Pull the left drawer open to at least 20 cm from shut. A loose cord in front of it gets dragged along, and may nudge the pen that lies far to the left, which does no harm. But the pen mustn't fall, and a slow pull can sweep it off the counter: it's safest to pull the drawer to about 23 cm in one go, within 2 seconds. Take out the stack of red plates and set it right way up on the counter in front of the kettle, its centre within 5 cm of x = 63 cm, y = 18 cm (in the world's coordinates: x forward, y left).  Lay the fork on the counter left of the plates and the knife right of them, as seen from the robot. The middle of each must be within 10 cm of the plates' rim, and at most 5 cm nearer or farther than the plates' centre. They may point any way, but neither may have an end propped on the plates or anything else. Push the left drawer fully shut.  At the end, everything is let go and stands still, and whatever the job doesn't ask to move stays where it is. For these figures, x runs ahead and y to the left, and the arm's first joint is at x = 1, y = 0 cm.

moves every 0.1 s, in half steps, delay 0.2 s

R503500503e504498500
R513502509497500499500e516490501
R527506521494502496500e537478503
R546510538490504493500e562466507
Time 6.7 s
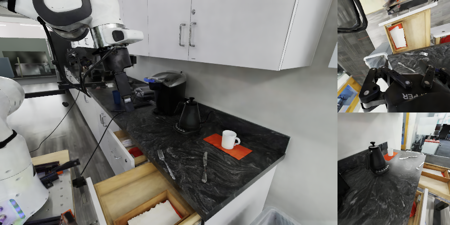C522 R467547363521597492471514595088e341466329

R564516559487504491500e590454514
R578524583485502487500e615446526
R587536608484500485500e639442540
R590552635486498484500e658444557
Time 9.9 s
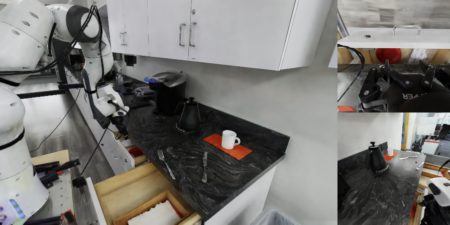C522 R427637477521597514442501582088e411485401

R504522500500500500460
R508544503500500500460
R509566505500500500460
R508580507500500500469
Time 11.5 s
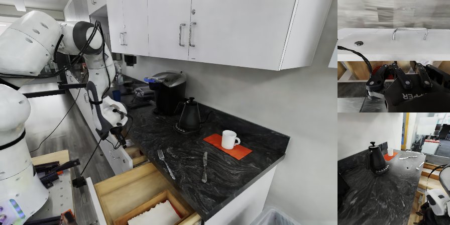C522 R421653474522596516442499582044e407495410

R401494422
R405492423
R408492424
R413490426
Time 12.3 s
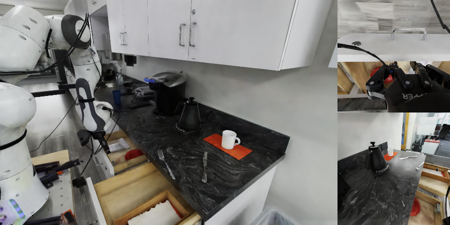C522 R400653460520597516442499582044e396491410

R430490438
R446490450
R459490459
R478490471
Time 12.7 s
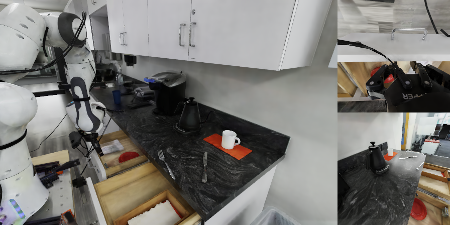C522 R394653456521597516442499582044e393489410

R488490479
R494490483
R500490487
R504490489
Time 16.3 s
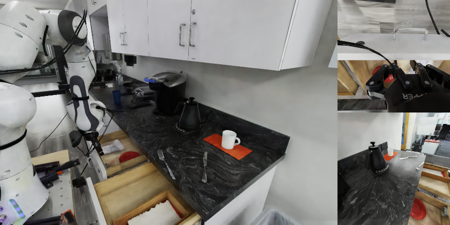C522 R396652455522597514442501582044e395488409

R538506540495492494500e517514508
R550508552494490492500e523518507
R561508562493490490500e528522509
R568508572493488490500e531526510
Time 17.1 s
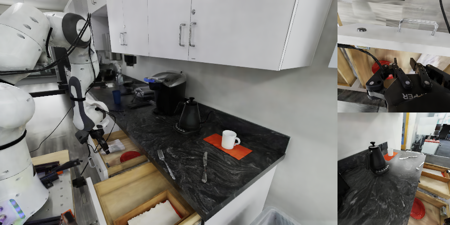C522 R405653461526596505436513576044e399490409

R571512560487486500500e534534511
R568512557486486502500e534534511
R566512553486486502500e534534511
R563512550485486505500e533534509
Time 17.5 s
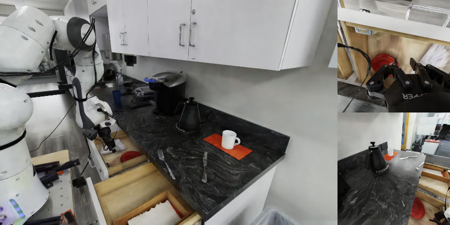C522 R412654464525597498431519570044e403493410

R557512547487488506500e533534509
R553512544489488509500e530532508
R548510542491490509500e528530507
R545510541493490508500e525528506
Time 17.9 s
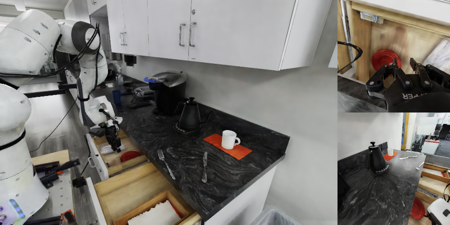C522 R417656466521597490426522564044e406495410

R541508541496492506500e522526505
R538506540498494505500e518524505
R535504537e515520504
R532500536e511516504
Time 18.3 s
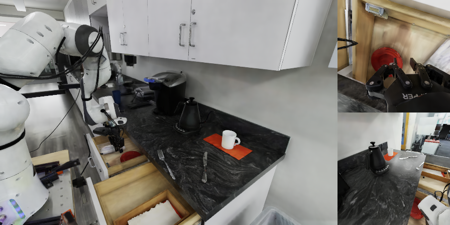C522 R420657466516598486422521559044e409497410

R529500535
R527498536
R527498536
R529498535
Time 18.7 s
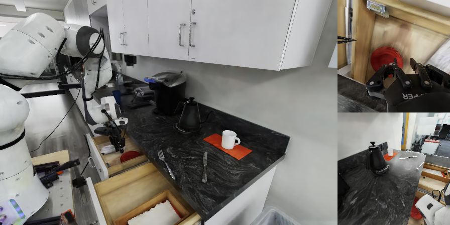C522 R420657466515598486422521559044e409498411

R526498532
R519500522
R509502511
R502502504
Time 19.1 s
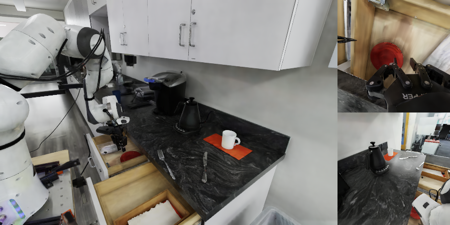C522 R424657471517598487422521559044e410499411

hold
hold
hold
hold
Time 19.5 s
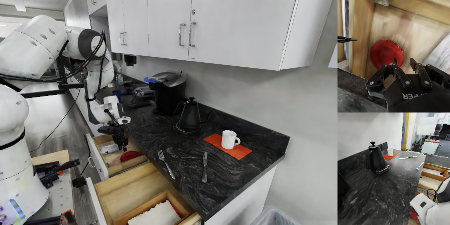C522 R424657471516598487422521559044e410500411

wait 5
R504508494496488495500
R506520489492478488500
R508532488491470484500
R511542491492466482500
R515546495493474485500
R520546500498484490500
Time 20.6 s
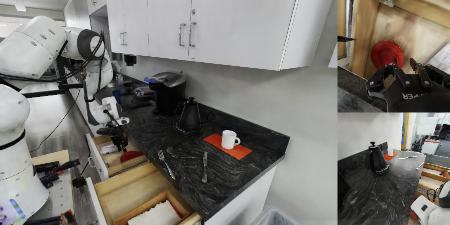C522 R423661468523596485417527548044e408502413

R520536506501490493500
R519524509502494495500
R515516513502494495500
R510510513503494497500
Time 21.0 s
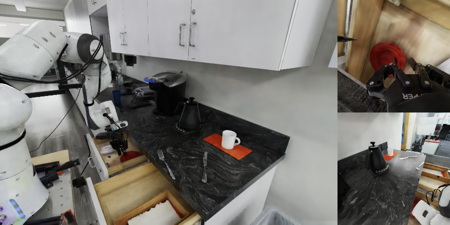C522 R425664467525595484416530544044e406504415

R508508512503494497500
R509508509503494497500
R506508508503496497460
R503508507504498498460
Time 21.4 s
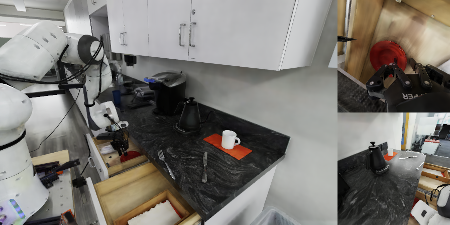C522 R425665468526595484415531543044e406505415

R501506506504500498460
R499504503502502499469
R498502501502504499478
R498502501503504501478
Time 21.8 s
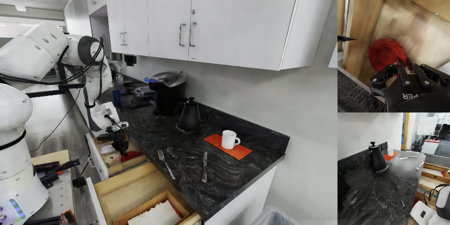C522 R426666468528595485415531542022e406506416

R498502501503502501478
hold
hold
R497502497
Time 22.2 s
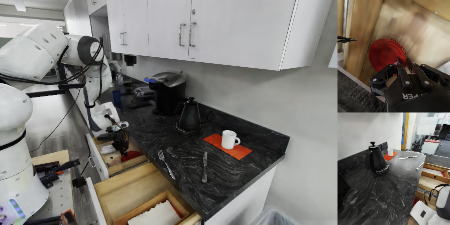C522 R426666469528595486415531543022e406506416

R497502497
R494486496
R493470494
R474450481
R456430467
R438414451
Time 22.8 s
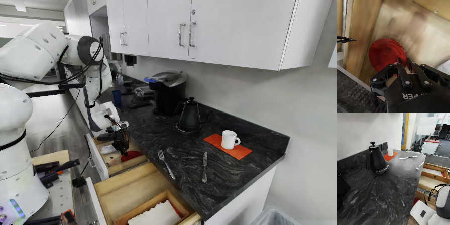C522 R426665469527595487415530543022e405504415

R429402440
R447416447
R470434459
R492452468
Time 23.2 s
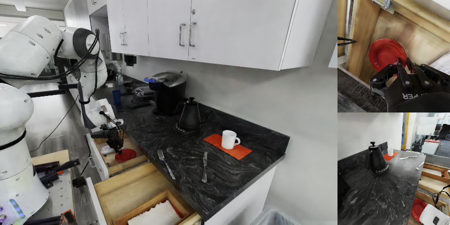C522 R416658465526596487415529543022e402498413

R504466476
R506472480
R508474483
R509474485
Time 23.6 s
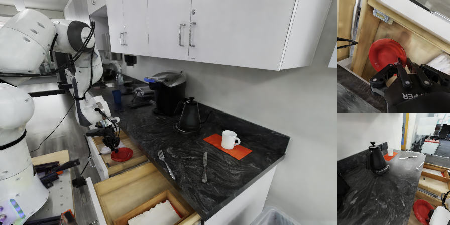C522 R414655463526596487415529543022e400494411

R508480490
R506486493
R501494497
hold
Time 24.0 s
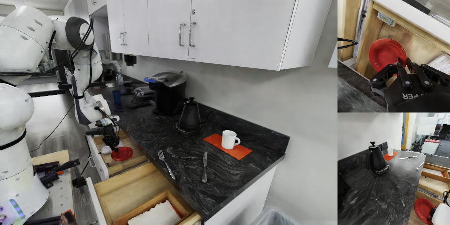C522 R415652461527595487415530544022e400491410

R496504502
R497506503
R499506503
R501506502
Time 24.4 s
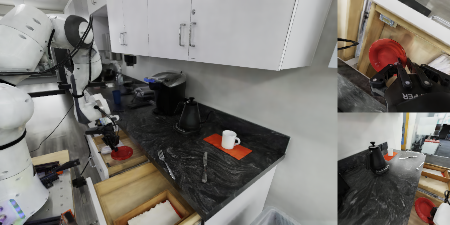C522 R415651461528595486415531543022e400490409

R501506502
R501506502
R499506503
R499506503
R500458504
R500408504
R502362504
R500328496
R512318488
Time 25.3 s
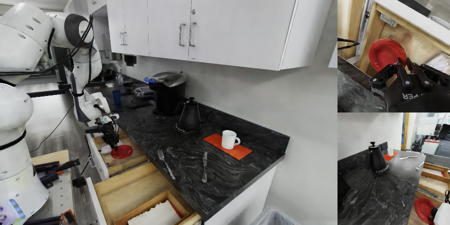C522 R415645463528595487415531543022e400486405

R520320482
R544364482
R563410484
R576448489
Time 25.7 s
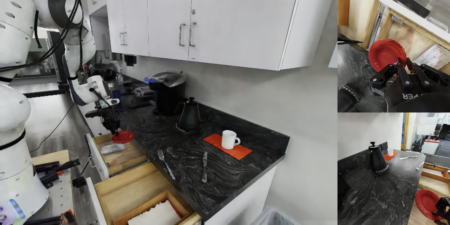C522 R421619465529595487415532542022e400473394

R555476490498502505490
R556492498498502505490
R564498510
R578500521
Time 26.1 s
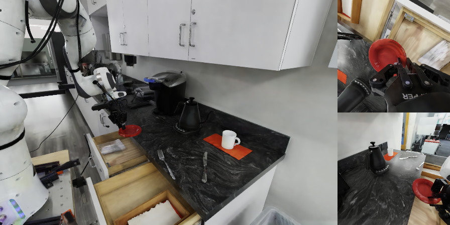C522 R431615463529595486415532542022e401470389

R564504524
R569510526
R572512527
R581514529
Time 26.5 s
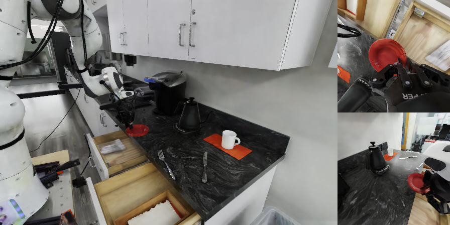C522 R443614464529595486415533542022e405472389

R565512527
R571512529
R573514530
R583512532
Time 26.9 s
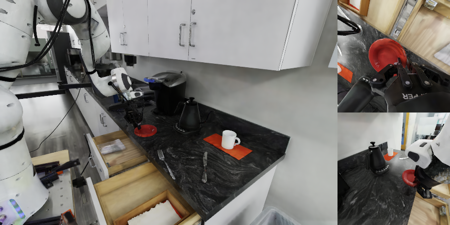C522 R455615466529595486415533542022e410475391

R568512528
R570518527
R572524528
R582528530
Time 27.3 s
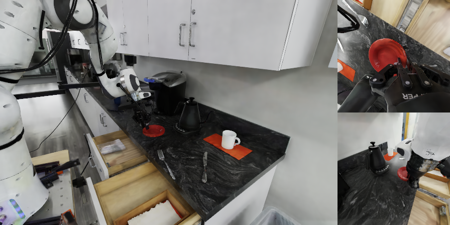C522 R466617468529595486415532542022e415479393

R565524527
R541540523
R520556519
R505560520
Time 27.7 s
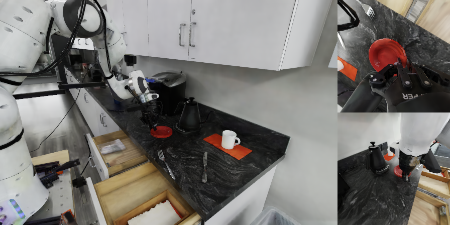C522 R476620469529595486415532542022e418483395

R502556519
R503538521
R506520522
R506508522
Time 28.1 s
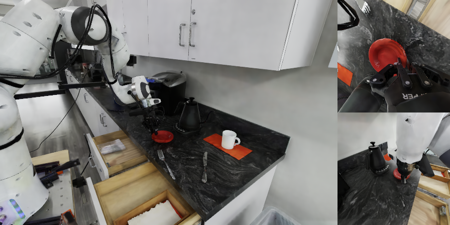C522 R476628469527595484415531542022e421488397

R505504520
R502506519
R503504516
R500504515504502498516
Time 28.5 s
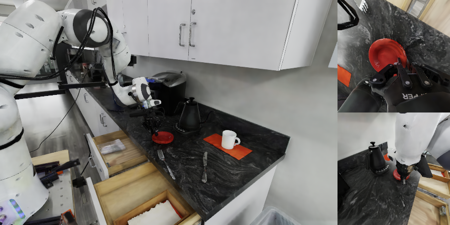C522 R476628470527595485415531542022e421489398

R500502509502502499516
R498502505503502501516
R499502503501502502508
hold
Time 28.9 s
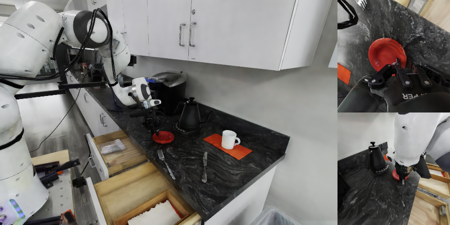C522 R476628472528595486415531542038e421490399

hold
hold
hold
hold
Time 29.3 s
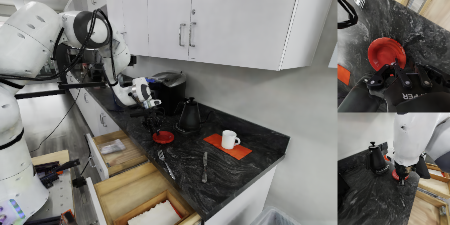C522 R476629472527595486415531543038e420489399

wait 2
R485454505
R472408511
R473410508
R478426499
R483456488
R486482480
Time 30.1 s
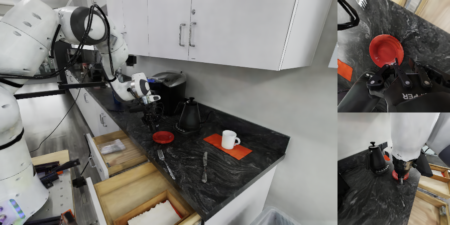C522 R475619476528595487415531544038e418486397

R488494479
R492498486
R495496494
R499494498
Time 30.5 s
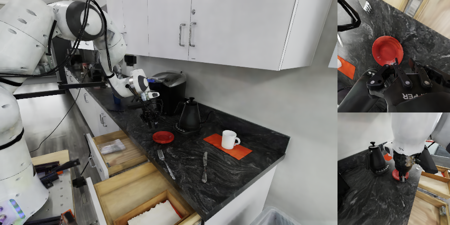C522 R473618473527595485415531543038e417484396

R501496502
R502498504
hold
hold
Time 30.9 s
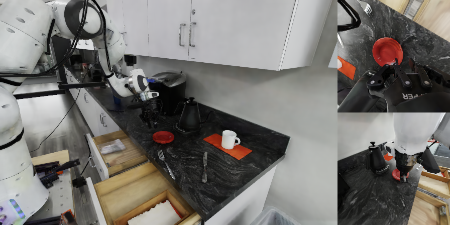C522 R473617473527595486415531543038e417483395

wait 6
R503502501e501502502
R505504496498498501500e502500499
R509504487499496503500e505500496
R513506476496492506500e507496492
R517508466496488511500e508494488
R519510456497484512500e510492484
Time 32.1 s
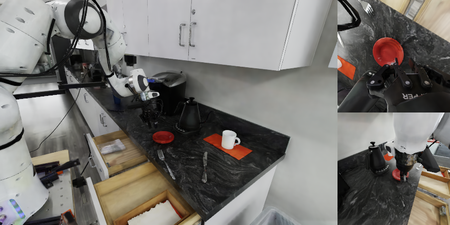C522 R474617472526595485414530541038e418483395

R521510446497480512500e509488481
R525508440497476512500e509484476
R526504433498474514500e507480472
R528502428500472515500e507476468
